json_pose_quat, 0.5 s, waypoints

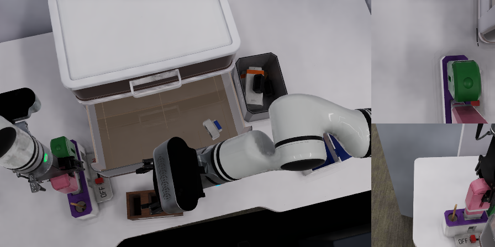R 257 76 262, 5 62 -78, 100 -3 5, 57. L 331 245 187, -1 1 -100, 8 -100 -1, 33. Camera 159 27 978, 27 -6 -96, -21 -98 0
{"right": {"position": [0.257, 0.076, 0.262], "rotation": [0.216, -0.672, -0.662, -0.253], "gripper": 0.057}, "left": {"position": [0.331, 0.245, 0.187], "rotation": [0.003, -0.999, -0.038, 0.005], "gripper": 0.033}}

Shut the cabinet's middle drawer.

{"right": {"position": [0.253, 0.061, 0.250], "rotation": [0.197, -0.678, -0.672, -0.225], "gripper": 0.058}, "left": {"position": [0.330, 0.245, 0.168], "rotation": [0.003, -0.999, -0.039, 0.007], "gripper": 0.001}}
